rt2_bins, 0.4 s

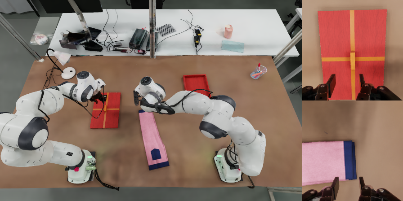R 399 47 96, 0 0 -100, 99 14 0, 40. L 400 405 161, -1 0 -100, 0 -100 0, 47. Camera -145 21 1271, 45 0 -89, -1 -100 0

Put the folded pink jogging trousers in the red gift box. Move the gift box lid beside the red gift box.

0 129 140 93 128 127 130 137 128 126 89 128 128 128 118
